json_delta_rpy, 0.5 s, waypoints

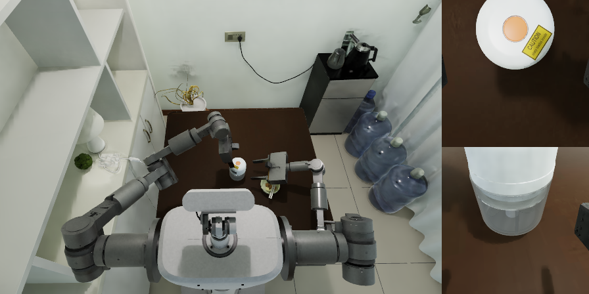R 491 -178 83, 16 89 -42, 98 -18 -1, 94. L 510 -55 187, 0 -24 -97, -100 0 0, 94. Camera -175 -11 1306, 56 1 -83, -1 -100 -2

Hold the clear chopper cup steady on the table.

{"right": {"position": {"x": 13.3, "y": 64.8, "z": -36.1}, "rotation": {"roll": 0.7, "pitch": 0.1, "yaw": -0.1}}, "left": {"position": {"x": 1.7, "y": -21.0, "z": -25.5}}}
